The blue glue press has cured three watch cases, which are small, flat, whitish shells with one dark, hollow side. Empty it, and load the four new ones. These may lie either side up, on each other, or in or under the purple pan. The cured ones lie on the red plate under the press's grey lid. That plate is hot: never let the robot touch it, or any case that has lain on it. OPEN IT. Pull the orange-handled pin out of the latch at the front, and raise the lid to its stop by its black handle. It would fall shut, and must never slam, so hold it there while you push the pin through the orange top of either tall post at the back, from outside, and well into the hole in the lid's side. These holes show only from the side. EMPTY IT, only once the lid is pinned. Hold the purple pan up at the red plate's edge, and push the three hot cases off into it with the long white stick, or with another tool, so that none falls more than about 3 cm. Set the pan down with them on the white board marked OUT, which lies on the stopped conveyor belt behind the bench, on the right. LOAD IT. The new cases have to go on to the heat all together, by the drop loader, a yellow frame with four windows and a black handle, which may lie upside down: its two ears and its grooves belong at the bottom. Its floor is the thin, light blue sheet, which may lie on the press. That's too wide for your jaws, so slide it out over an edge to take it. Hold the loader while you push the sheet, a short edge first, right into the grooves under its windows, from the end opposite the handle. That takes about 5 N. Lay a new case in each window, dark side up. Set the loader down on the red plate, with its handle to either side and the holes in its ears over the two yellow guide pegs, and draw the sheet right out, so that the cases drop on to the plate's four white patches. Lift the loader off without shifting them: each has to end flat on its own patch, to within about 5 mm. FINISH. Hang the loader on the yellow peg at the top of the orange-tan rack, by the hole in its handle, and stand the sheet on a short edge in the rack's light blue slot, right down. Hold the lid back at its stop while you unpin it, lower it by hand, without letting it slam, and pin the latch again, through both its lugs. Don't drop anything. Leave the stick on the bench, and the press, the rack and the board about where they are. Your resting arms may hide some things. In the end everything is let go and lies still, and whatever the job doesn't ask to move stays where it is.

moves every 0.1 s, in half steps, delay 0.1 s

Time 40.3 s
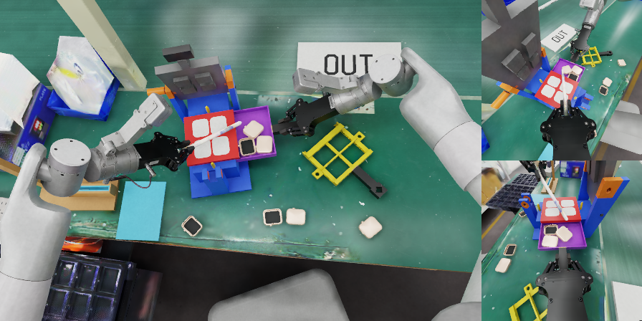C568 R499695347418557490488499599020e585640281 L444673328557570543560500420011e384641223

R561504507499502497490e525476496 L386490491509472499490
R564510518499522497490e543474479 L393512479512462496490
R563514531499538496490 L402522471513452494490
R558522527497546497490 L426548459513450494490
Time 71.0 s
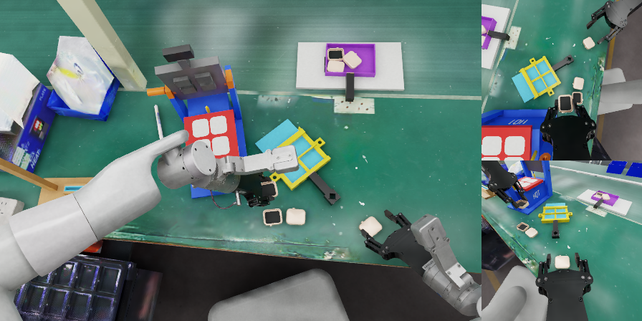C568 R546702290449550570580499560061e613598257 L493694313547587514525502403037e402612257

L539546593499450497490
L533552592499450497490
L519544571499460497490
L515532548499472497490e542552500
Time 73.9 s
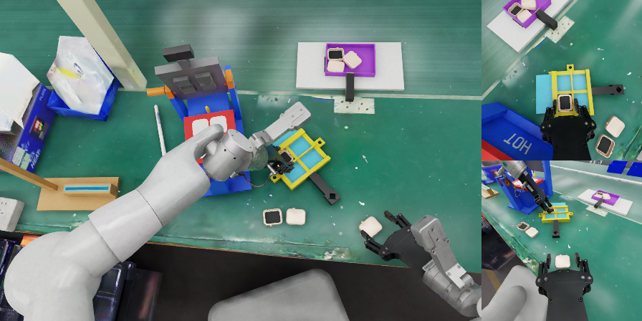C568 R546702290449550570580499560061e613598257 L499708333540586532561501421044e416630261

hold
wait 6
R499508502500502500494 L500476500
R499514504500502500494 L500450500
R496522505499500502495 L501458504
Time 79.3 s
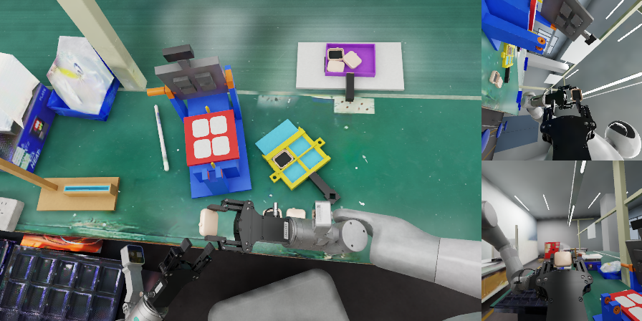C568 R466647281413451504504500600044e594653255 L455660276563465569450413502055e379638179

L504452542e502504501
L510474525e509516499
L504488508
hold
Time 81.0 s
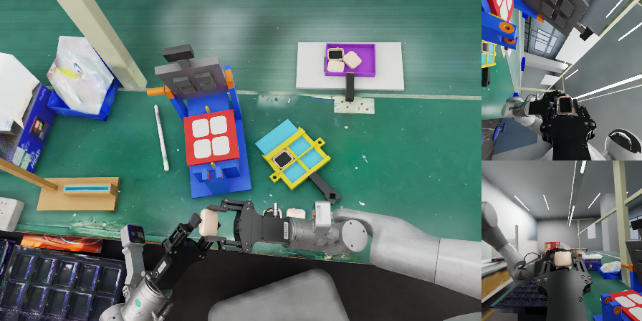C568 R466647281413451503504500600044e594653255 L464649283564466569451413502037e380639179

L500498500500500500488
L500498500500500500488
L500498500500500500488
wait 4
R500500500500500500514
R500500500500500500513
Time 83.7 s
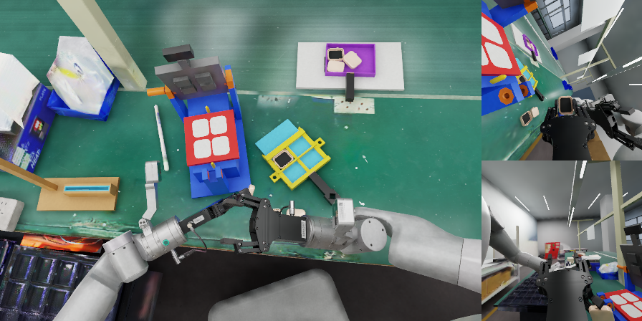C568 R474642281413451503504500600056e601647253 L482674304589507544524409466037e388654205

L558526559522514544490
L558528559523514542490e539510582
L558530559525514543490e543506581
Re498508489 L558530559523512542490
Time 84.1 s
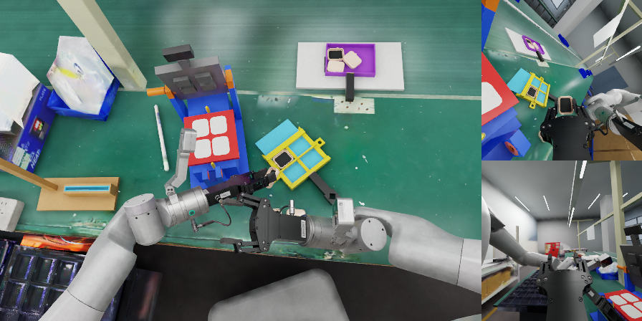C568 R474642281413451503504500600056e600647253 L493681316587529539547428448037e395654222

Re498508487 L556532558522512544490
L554536557524514545490
L552538557524514545490
L546544557522514544490
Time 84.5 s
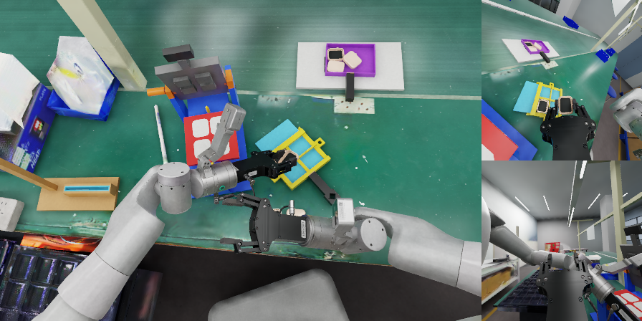C568 R474642281413451503504500600056e600648252 L503689327578550538561457433037e405651239

L544548556522514544490
L534556554524514547490
L526560552524514547490
L514548539518510534490
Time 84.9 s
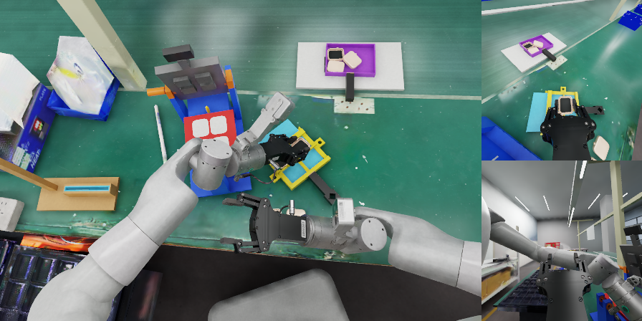C568 R474642281413451503504500600056e600648252 L510701339562566541562490423037e415645251

L508536526513506524490
L502520513506504513490
L506506502
hold
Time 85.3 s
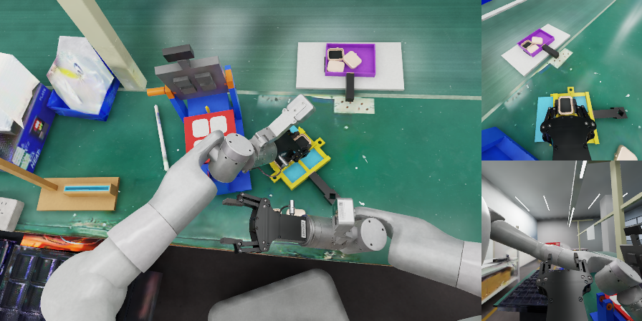C568 R474642281413451503504500600056e600648252 L510705342557570543561500420037e421643256

hold
hold
L502510501
L499516502
L499518497
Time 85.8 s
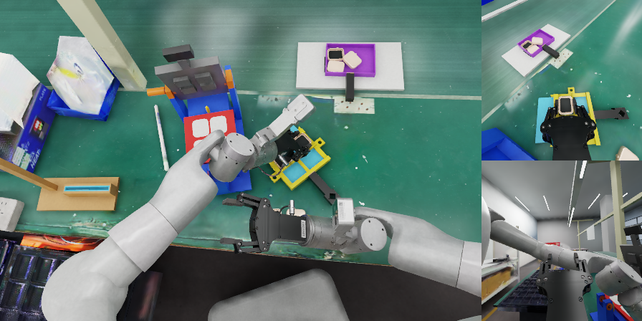C568 R474642281413451503504500600056e600648252 L510706343556570543561500420037e422643256

L501514496
L503508497
L503504497
L501502496
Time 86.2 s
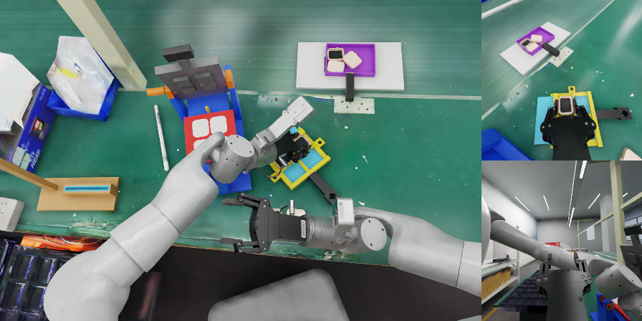C568 R474642281413451503504500600056e600648252 L510708342556570543561500420037e422643256

hold
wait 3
L500502500500500500514
L500502500500500500507
hold
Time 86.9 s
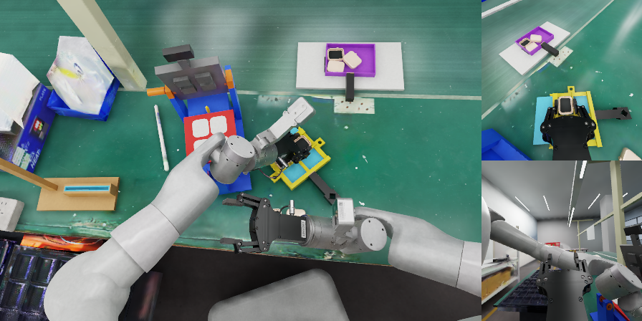C568 R474642281413451503504500600056e600648252 L511708342557570543560500420045e422643256

hold
hold
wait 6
R507488486 L501478498
R515478471 L501458498
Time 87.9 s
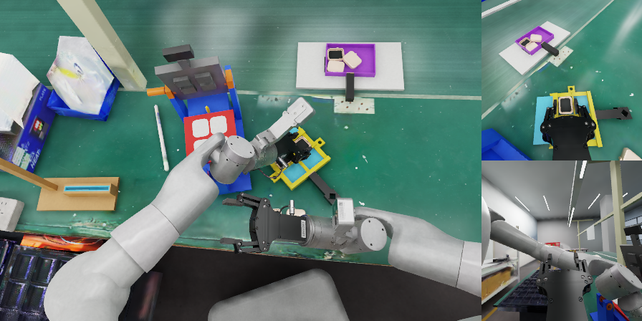C568 R474641280413450503504500600056e601647251 L511707341556571542560500420044e420643255

R511484445 L499450455505514493511
R505492427 L496458409507530487511
R494502440 L487470383505536485508
R485510459 L484470378505536485500
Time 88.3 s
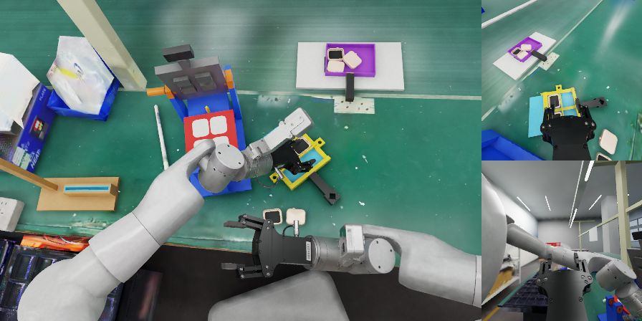C568 R475639268413451503504499600056e604645247 L511698326569564534545499411054e409642250

R488506481 L463472385505536485500e416498438
R496500494e495510485 L443472393506538483500e420494433
Re498506489 L422506415506536483500
L412542430507536486500
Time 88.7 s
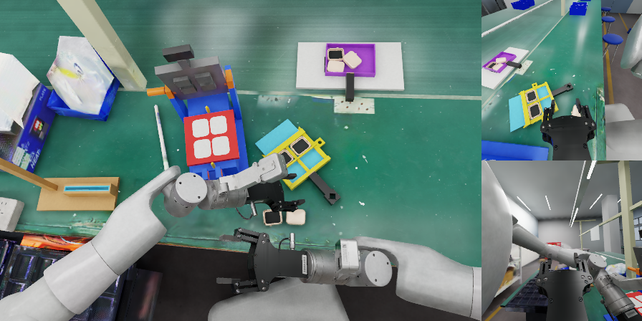C568 R473640266413451503504499600056e603647245 L502693304584553515518500402055e395641239

L426558452503520492500
L447548470499506497500
L478524486
L491510497
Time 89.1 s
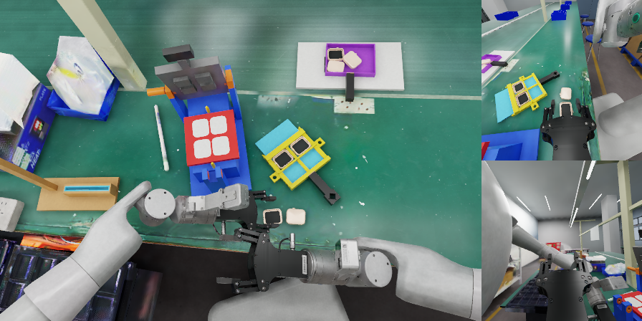C568 R473640266413451503504500600056e603647244 L491703296586550507508500400055e390641233

hold
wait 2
L502516501500500500494
L506534500500500500494
L509544499500498500495
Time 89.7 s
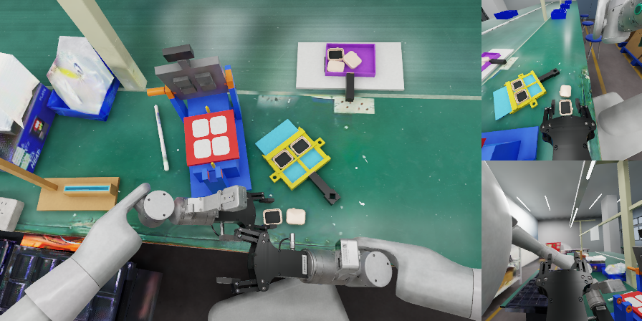C568 R473640266413451503504500600056e603647244 L491706296586550507507500400050e391643233

L511544500
L504526499
L502510501
L499500502500500500475
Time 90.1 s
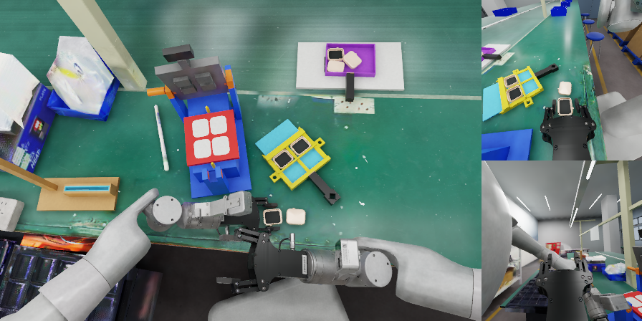C568 R473640266413451503504500600056e603647244 L492711296586550507508500400049e393645234

L499500502500500500475
L499500502500500500483
L501500503500500500487
L501500503500500500487
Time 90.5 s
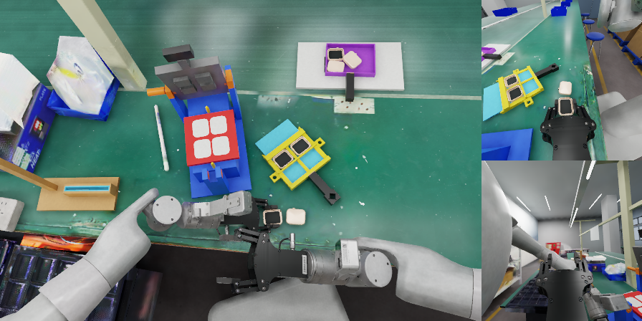C568 R473640266413451503504500600056e603647244 L492711296587550507508500400037e393645234

L499500502500500500487
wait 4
L500482500
L500462500
L518442526503484499490
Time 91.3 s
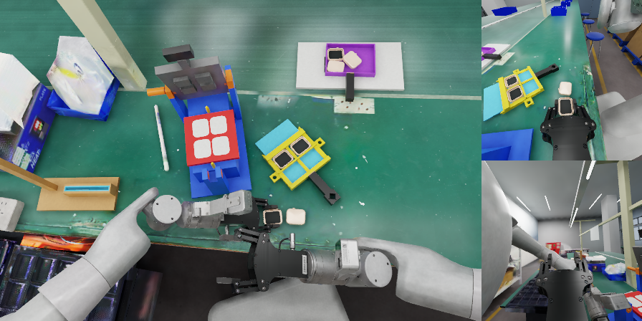C568 R473640266413451503504500600056e603647244 L492708296586550507508500400037e393645234

L537434551503466497490
L552450569502458494490
L554472581502456494490
L556494586501456498490
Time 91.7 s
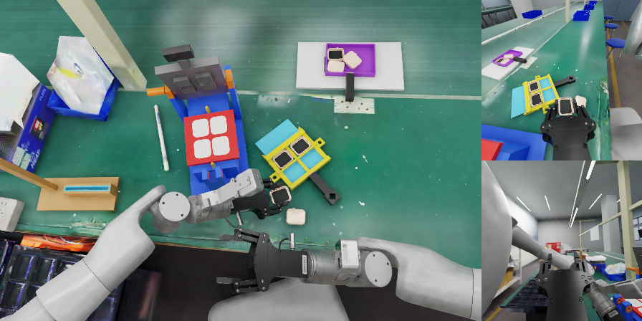C568 R473640266413451503504500600056e603647244 L500700312581549533537501407038e395647234

L553508589498456499490e574558514
L532524560498466499490e561552501
L513534528498474499490
L501526509497488501490
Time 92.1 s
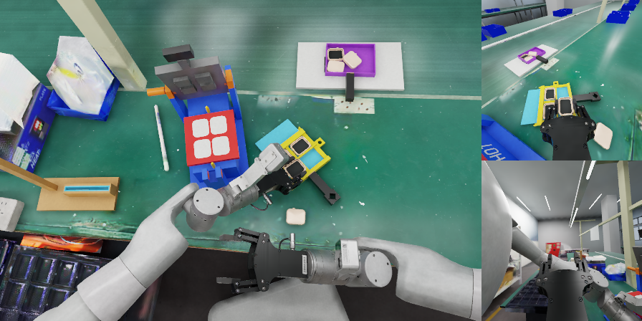C568 R473640266413451503504500600056e603647244 L506704325569549553560502420038e404655235

L504508499
hold
hold
hold
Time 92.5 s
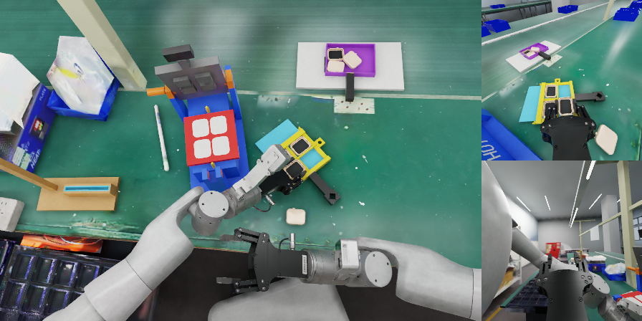C568 R473640266413451503504500600056e603647244 L506705325569550553561501420038e406656235

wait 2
L502506501
L502514501
L501516498
L501516496
L501510496
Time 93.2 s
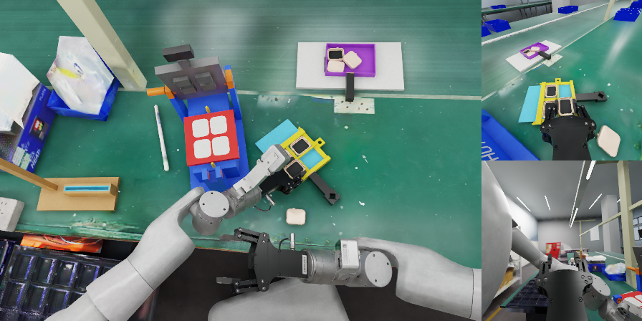C568 R473640266413451503504500600056e603647244 L506707326569549553561501421038e407656235

L501506496
L501504496
L501504498
L501504498
hold
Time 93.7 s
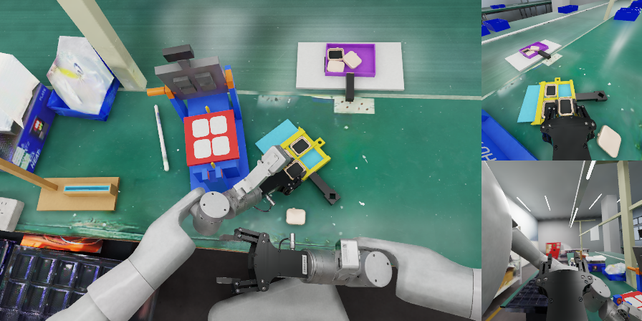C568 R473640266413451503504500600056e603647244 L506707325569550553561501421038e407657235

hold
L501500498
L499500497
L499500497499498502514
L499500497499498502507
L500500500500500500505
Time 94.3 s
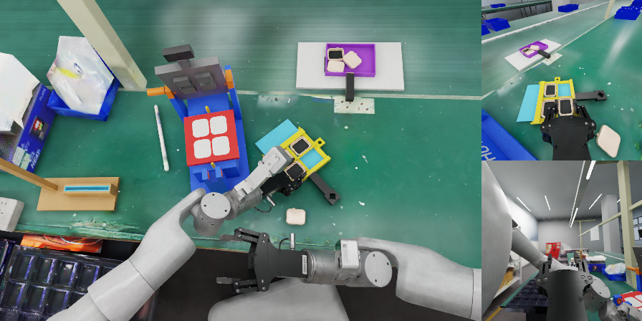C568 R473640266413451503504500600056e603647244 L507708325568550553561501421046e407657235

hold
hold
hold
hold
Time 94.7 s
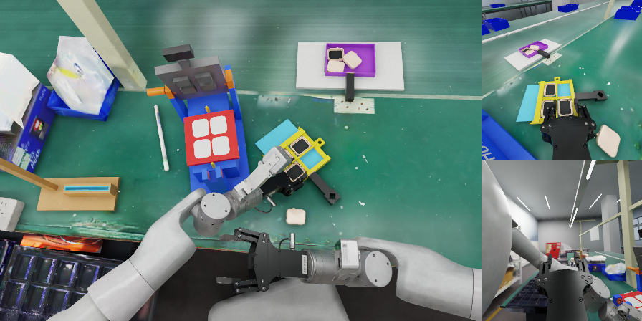C568 R473640266413451503504500600056e603647244 L507708325568550553561501421045e406656235

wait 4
L500480500
L501462498
L499460478498518506510
L497476454496538511510
L492488446498544516507
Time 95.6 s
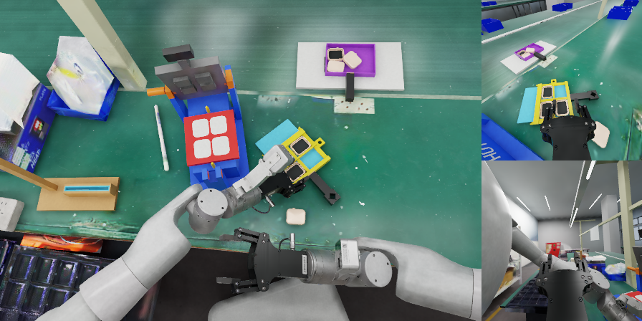C568 R473640266413451503504500600056e603647244 L507702319573554542549501413053e403652237

L490496443498546516500
L491500442497546516500
L490502445497546516500
L492502444496546518500
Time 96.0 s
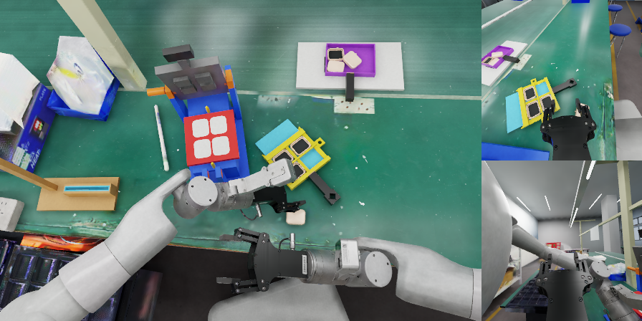C568 R473640266413451503504500600056e603647244 L505702306576563514517502402054e400643243

L494500445498546518500e512472532
L496498458500536513500e512482521
L500496470498524506500
L501500485499512504500
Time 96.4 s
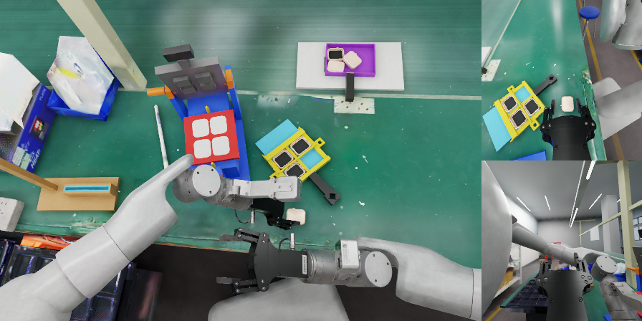C568 R473640266413451503504500600056e603647244 L504702296571570494491500400054e401638248

L501500496
hold
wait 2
L502506501500500500494
L503514499500500500494
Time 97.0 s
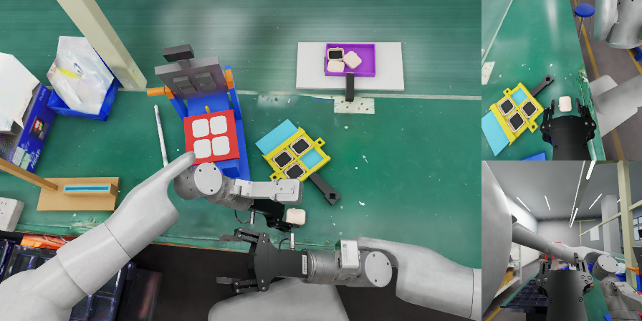C568 R473640266413451503504500600056e603647244 L504703296570571493489500401053e402638249

L505524498
L505530498
L505532498500498500500
L507532498
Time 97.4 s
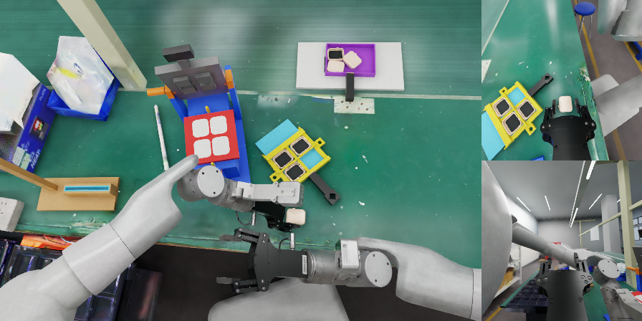C568 R473640266413451503504500600056e603647244 L505708296570571493490501401049e403639248

L505526498
L505518498
L503510499
L503504499
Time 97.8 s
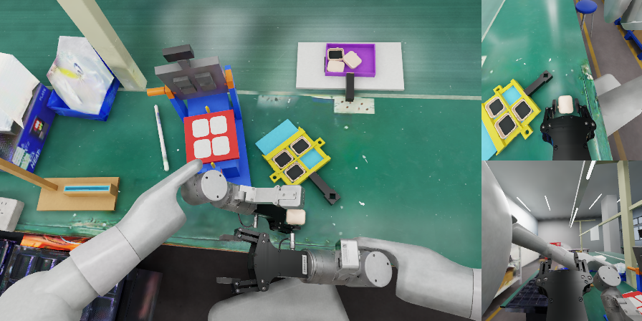C568 R473640266413451503504500600056e603647244 L505712296570571493490500400049e404641248

L502502501500498500475
L503500499500498500475
L503500497498500499483
L500500500500500500487
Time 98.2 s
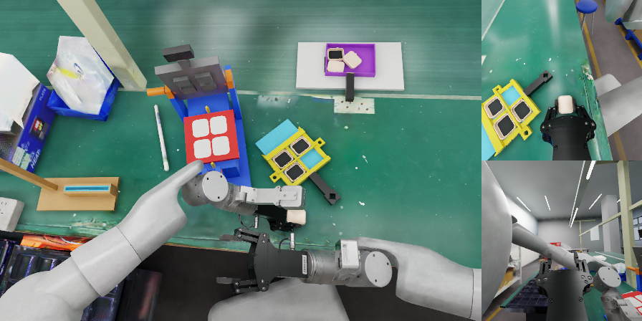C568 R473640266413451503504500600056e603647244 L505712296570571494491500400037e404641248

L500500500500500500487
L500500500500500500487
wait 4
R507506498487494500506 L499478502
R516510497476488502506 L497456501
R523520495466480501505 L467424520
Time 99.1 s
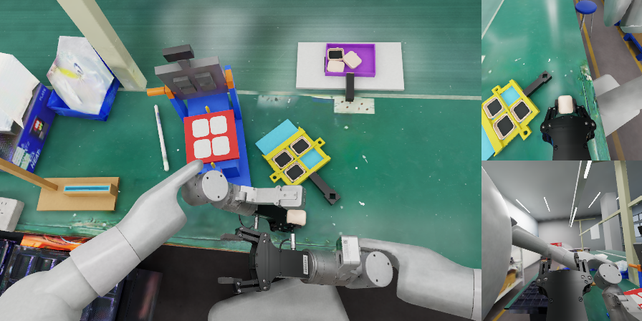C568 R475640266414450505500509600060e604646245 L505708296570571493491499400037e402639248

R523528500458476500500 L437406533
R520534505454476498500 L420394539
R516534510453476500500 L421390531
R512534515453476500500 L424386522502496488490e447468464
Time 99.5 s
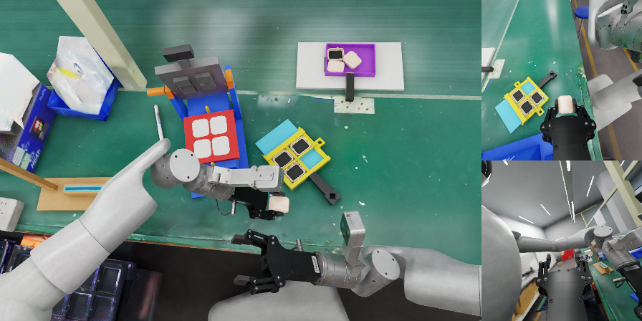C568 R479646267413451507483542589062e605643248 L492689300570571492490499400037e394631245

R508534520453476500500 L426384516501492475490e445484451
R503530522453474500500 L430390507500488460490
R498528525455474501500 L434396502500486451490
R494522528454476503500e489516500 L436402494501480449490
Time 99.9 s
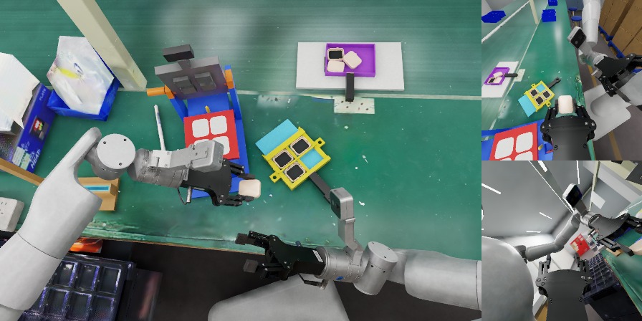C568 R480652271412453507468570564062e604643250 L478665302587549497497500400037e384628234

R491522531453478502500e489516500 L438402490503478450490
R490518533453478502500 L437400480505476451490
R489514532454476503500 L437400475506472453490
R486508533454476503500 L442418454507470456490
